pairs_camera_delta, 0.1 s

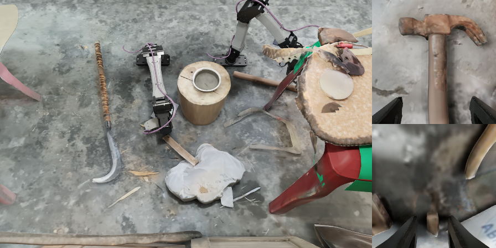R -112 20 1420, -1 43 90, -35 -85 40, 28. L 601 -254 1458, 46 52 72, -32 85 -41, 62. Camera 1297, 1 -45 -89

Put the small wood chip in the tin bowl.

R: position x=+1 y=+2 z=+5 rotation rx=-0.1 ry=-0.2 rz=-0.2 grip=+1 | L: position x=+0 y=+0 z=+0 rotation rx=+0.0 ry=+0.0 rz=+0.1 grip=+1
